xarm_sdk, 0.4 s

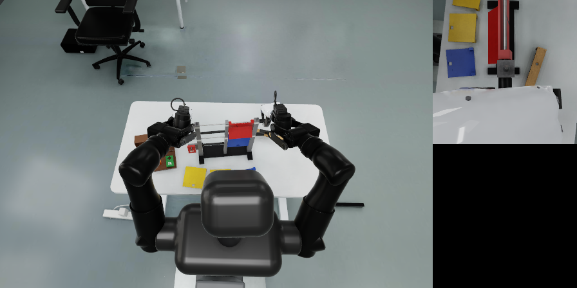R 504 -161 299, 0 33 -94, 99 11 4, 17, tips -54 118 196, -56 173 188, -64 128 153, -84 130 144, -104 131 134. L 466 174 300, -3 -27 -96, 99 12 -6, 17, tips 38 129 191, 45 178 196, 56 130 159, 76 134 150, 96 137 141. Camera -93 30 1190, 47 2 -88, 3 -100 -1
right.set_servo_cartesian([503.8, -161.2, 299.4, 177.6, -18.9, 97.2])
right.set_gripper_position(151)
right.move_thumb(-53.8, 118.0, 196.0)
right.move_index(-55.9, 173.4, 187.7)
right.move_middle(-63.5, 128.3, 152.6)
right.move_ring(-84.0, 130.5, 144.3)
right.move_little(-103.5, 130.9, 133.9)
left.set_servo_cartesian([465.7, 174.2, 299.7, -176.3, 15.2, 97.7])
left.set_gripper_position(154)
left.move_thumb(38.2, 129.4, 190.8)
left.move_index(44.9, 177.6, 195.6)
left.move_middle(55.6, 130.4, 159.0)
left.move_ring(75.7, 134.3, 150.0)
left.move_little(95.6, 137.5, 141.0)

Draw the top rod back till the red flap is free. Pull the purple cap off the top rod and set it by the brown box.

right.set_servo_cartesian([503.8, -161.2, 299.4, 177.5, -19.1, 97.3])
right.set_gripper_position(0)
left.set_servo_cartesian([464.4, 184.7, 299.8, -176.3, 15.2, 97.6])
left.set_gripper_position(0)
